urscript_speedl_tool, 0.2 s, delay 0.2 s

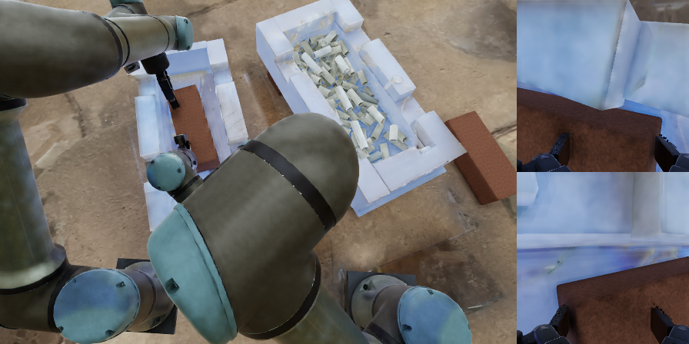R -222 837 325, -9 88 46, -18 -47 86, 79. L -292 844 526, 20 88 -43, -34 47 81, 81. Camera 925, -2 95 31, 100 2 0

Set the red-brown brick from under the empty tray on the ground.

speedl(in_tool([0.015, -0.001, 0.000, -0.01, -0.01, 0.05]), a=5) # right
rq_move(22) # right
speedl(in_tool([0.009, 0.004, 0.000, 0.00, 0.02, 0.04]), a=5) # left
rq_move(22) # left
